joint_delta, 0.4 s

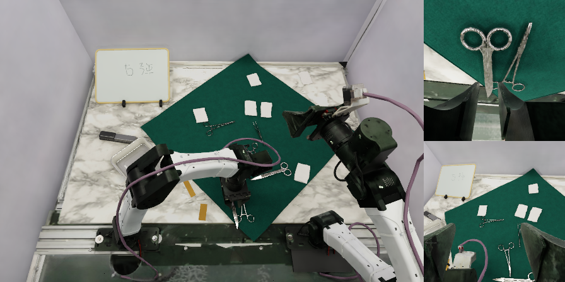R joints 19 38 56 -21 -5 16, 248 -193 363, 91 40 -6, 37 -88 -28, 88. L joints -68 114 84 -61 0 -77, 106 -40 39, -1 1 -100, 16 -99 -2, 27. Camera -172 45 946, 49 -1 -87, -1 -100 1

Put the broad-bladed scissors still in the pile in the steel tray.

L502515466543499504501
